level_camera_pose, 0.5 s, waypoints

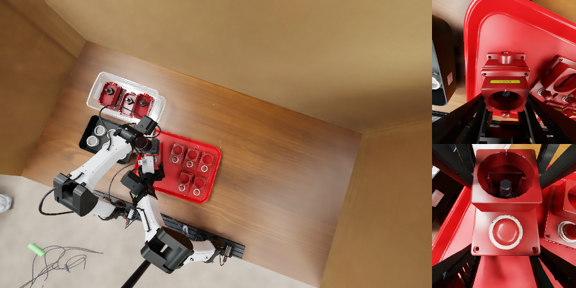R -312 921 -3, -1 79 62, 100 -1 2, 67. L -314 876 66, 0 99 -16, 100 1 2, 56. Camera 944, 0 99 11, 100 0 0
R422730249499579562600499502067 L422719267500599484600501502056

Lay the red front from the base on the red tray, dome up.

R422730249499579562600499502026 L421707274501599488600499502045
